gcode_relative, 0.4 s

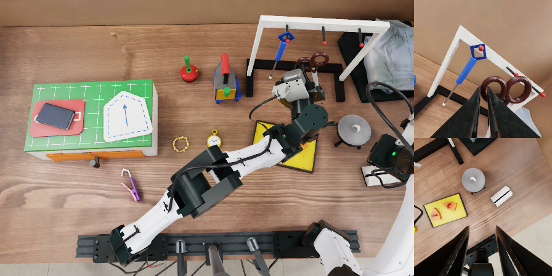R 191 -374 240, 28 -19 -94, -55 -84 1, 42. L 437 -212 229, 100 -4 4, -6 -81 58, 12. Camera 25 35 903, 32 0 -95, -2 -100 0

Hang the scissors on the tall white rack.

T1 G91 G1 X0.0 Y0.0 Z0.0 A0.0 B0.0 C0.0 S42.2
T2 G91 G1 X7.8 Y-7.5 Z-1.3 A-0.4 B-0.8 C0.2 S0.0
